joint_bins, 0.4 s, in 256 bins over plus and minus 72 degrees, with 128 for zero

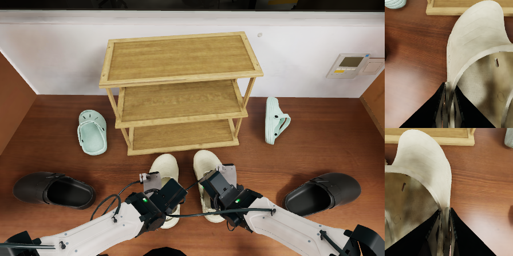R joints 43 81 39 -23 24 34, 262 -93 64, 56 -4 -83, 5 -100 8, 15. L joints -43 75 35 -35 -31 -52, 228 146 60, 51 21 -84, 24 -97 -9, 13. Camera -11 9 786, 59 1 -80, 2 -100 0

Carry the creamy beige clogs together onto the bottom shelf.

128 128 128 129 128 127 0 128 128 128 128 128 128 0
